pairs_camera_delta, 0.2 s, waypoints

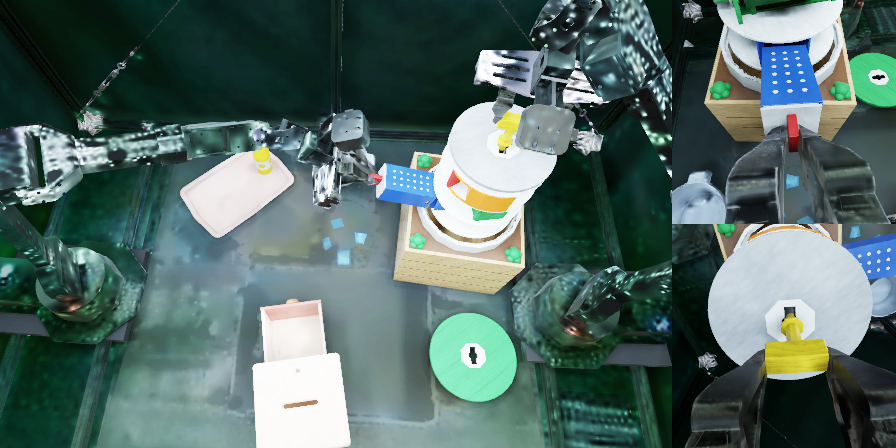R 240 -136 617, 1 42 91, -97 -21 11, 42. L 58 -77 777, 84 26 48, -6 92 -40, 7. Camera 927, 1 -41 -91

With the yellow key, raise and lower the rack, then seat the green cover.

R: rotation rx=+0.0 ry=+0.0 rz=-0.1 grip=-42 | L: position x=+0 y=+1 z=-1 rotation rx=-0.4 ry=+0.4 rz=-0.2 grip=-7
